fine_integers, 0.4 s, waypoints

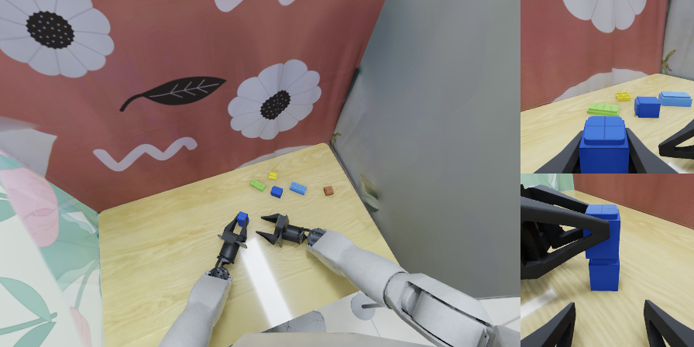R 456 59 33, 32 93 -20, 95 -33 0, 54. L 469 129 74, 94 -34 8, -34 -94 0, 31. Base. Head 0 61. Camera 160 60 962, 49 0 -87, 0 -100 0
45609,5880,3309,-16232,-11614,-13235,5437,46874,12910,7442,19414,-3418,21061,3118,0,0,0,0,10598

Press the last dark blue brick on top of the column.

45609,5883,3311,-16230,-11609,-13224,5576,47036,12844,7289,19431,-3419,21053,2050,0,-1,2,0,10604
